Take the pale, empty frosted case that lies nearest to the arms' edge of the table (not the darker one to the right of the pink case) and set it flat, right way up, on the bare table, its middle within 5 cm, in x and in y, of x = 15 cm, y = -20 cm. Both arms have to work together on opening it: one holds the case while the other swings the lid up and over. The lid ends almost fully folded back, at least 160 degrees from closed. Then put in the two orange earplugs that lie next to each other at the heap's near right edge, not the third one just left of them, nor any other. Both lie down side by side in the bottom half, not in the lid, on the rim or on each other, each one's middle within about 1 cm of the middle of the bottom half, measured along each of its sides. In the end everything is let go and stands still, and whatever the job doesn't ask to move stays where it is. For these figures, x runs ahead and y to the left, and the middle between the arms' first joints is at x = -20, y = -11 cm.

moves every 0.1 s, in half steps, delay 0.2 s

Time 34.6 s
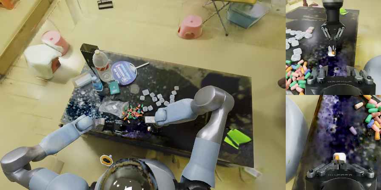C566 R511809319481598501496499600004e570658312 L474790317583556499500498400049e359704255

hold
hold
hold
R498500500500498500510
R498500500500498500511
R500500500500500500508
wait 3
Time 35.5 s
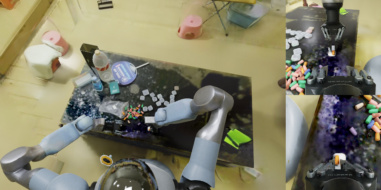C566 R511810319481598501495498600013e570657313 L474790317583556499500498400049e359704255

hold
R500482498
R500462500
R487464529
R473478555500502500500
R474488559
R474494561502504500500e491512507
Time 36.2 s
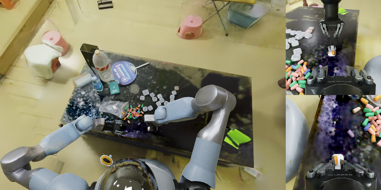C566 R509805322481598500496499600013e570654312 L474790317583556499500498400049e359704255

R472500563e489522509
R470502563500504502500
R482500542
R487500533
R485500530
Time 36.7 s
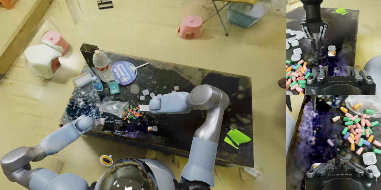C566 R503804336481598501498499600013e565657314 L474790317583556499500498400049e359704255

R483500534
R487500527
R488500521e500516502
R489500515500502500500e504514502
R493500513
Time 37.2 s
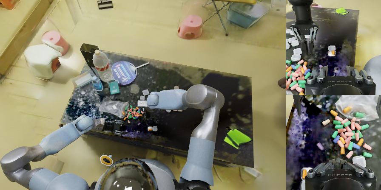C566 R500804343481598501498499600013e562659315 L474790317583556499500498400049e359704255

R495500513
R493500513
R493500511
R495500509
R496500504
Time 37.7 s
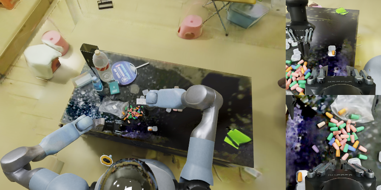C566 R498804346481598501499498600013e562661316 L474790317583556499500498400049e359704255

hold
hold
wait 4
R492508499500502500506
R486516497500504500506
R486518497
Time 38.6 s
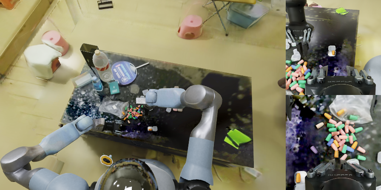C566 R497804347481598501500499600014e561662316 L474790317583556499500498400049e359704255

R490514499
R494508503
R498508502
R500510502e508516499
R498512502e508518499
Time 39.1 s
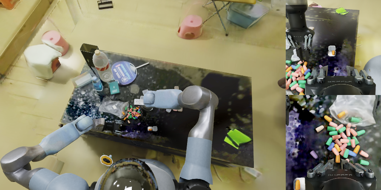C566 R495807346481598501501499600019e559665317 L474790317583556499500498400049e359704255

R500510502
R502506504
R502506502
R502504502
hold
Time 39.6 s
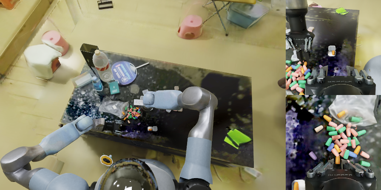C566 R494810346480598501501499600019e559668317 L474790317583556499500498400049e359704255

hold
hold
hold
R502500502500502500487
R502500500500502500487
R500500500500502500491
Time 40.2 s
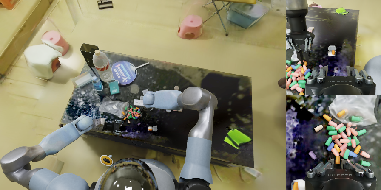C566 R494810346481598501501499600017e559668317 L474790317583556499500498400049e359704255

hold
hold
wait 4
R516492496
R529484493
R545472484
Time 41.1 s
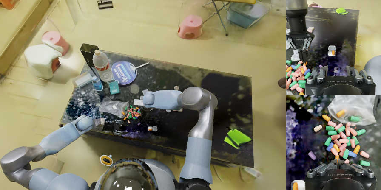C566 R494810346481598502502499600004e560667316 L474790317583556499500498400049e359704255

R551466469
R543470468500496500500
R534486455500494500500
R527498443500494500500
R526504437498494500500
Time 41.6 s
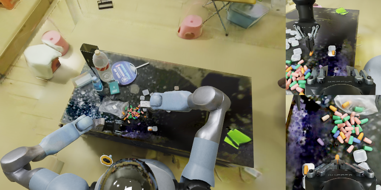C566 R504804341480598502502498600004e569661313 L474790317583556499500498400049e359704255

R514502462
R511500473500496500500e498484498
R512500475e496482498
R513502471
R512502475500496498500
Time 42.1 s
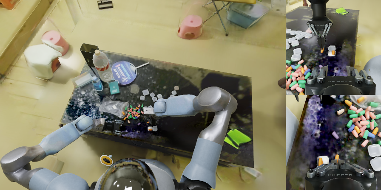C566 R509804330480598501498499600004e574658311 L474790317583556499500498400049e359704255

R510500481
R507498487
R507500489
R509500489
R509500489
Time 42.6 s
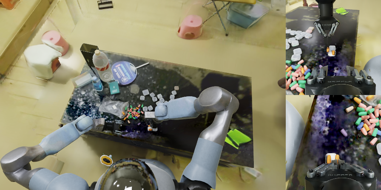C566 R511805325481598500496499600004e574657311 L474790317583556499500498400049e359704255

R509500489500498500500
R505500493e492488501
R504500500e490490501
hold
hold
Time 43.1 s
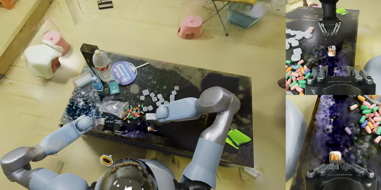C566 R512805322480598500496499600004e575656310 L474790317583556499500498400049e359704255

hold
R498506502
R494512501
R492514501
R492512501
R494512503
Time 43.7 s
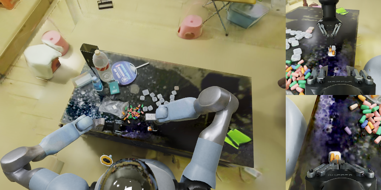C566 R512807322481598500496499600004e573657311 L474790317583556499500498400049e359704255

R496514500
R498510500
R498508500
R498506502
R498504500
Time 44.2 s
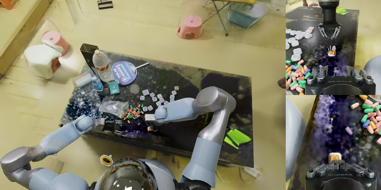C566 R511809322481598500496499600003e572659312 L474790317583556499500498400049e359704255

hold
hold
hold
R498502500500500500511
R498502500500500500511
R500500500502500500508
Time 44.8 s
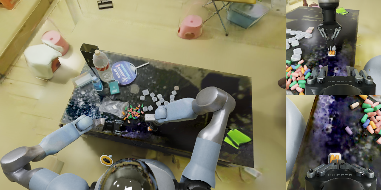C566 R511810322481598500496499600004e572660312 L474790317583556499500498400049e359704255

hold
hold
hold
hold
R500482502
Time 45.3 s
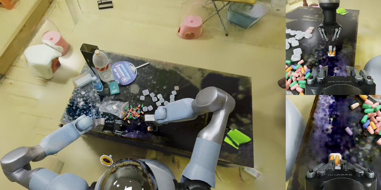C566 R511810322481598501496498600013e573659312 L474790317583556499500498400049e359704255

R500464502
R520442502499500508500
R540432500497500514500
R571434503500502516500
R575438503500500520500
R550466499499500512500
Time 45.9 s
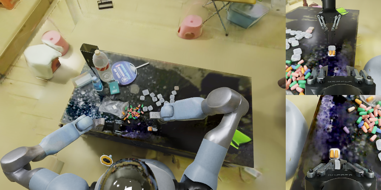C566 R516798323474597500495498600013e581651306 L474790317583556499500498400049e359704255

R518488500e526498479
R498498496e510506495
hold
hold
hold
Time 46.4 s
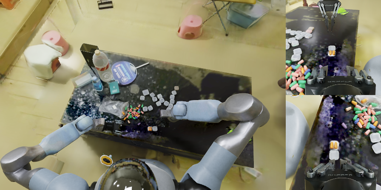C566 R524792323468595500495498600013e592647297 L474790317583556499500498400049e359704255

hold
hold
hold
hold
hold
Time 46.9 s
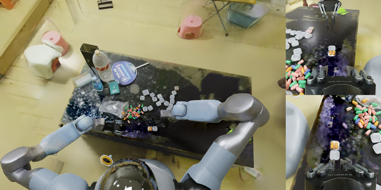C566 R524792323467595500495498600013e593647297 L474790317583556499500498400049e359704255

hold
hold
hold
hold
hold
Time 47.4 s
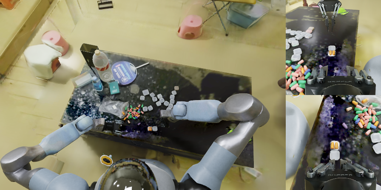C566 R524792323467595500495498600013e593647297 L474790317583556499500498400049e359704255

hold
hold
hold
hold
hold
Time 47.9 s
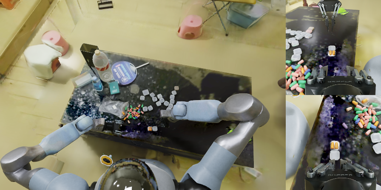C566 R524792323467595500495498600013e593647297 L474790317583556499500498400049e359704255

done
